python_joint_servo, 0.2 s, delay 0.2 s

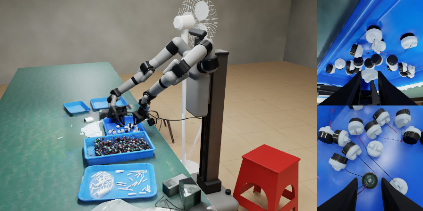R joints -43 10 -18 -18 -28 -50 -83, 461 -148 16, -30 55 -78, 88 47 -1, 31. L joints -72 25 -101 -90 -99 -21 -10, 395 -26 66, 28 -40 -87, 83 56 0, 22. Camera 890 1690 836, -33 -88 -34, -94 35 0
right.servo_j([-0.755, 0.175, -0.319, -0.310, -0.496, -0.874, -1.457])
right.gripper.move(0.031)
left.servo_j([-1.252, 0.428, -1.762, -1.578, -1.728, -0.358, -0.171])
left.gripper.move(0.022)

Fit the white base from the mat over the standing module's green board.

left.servo_j([-1.198, 0.267, -1.722, -1.384, -1.840, -0.373, -0.027])
left.gripper.move(0.018)
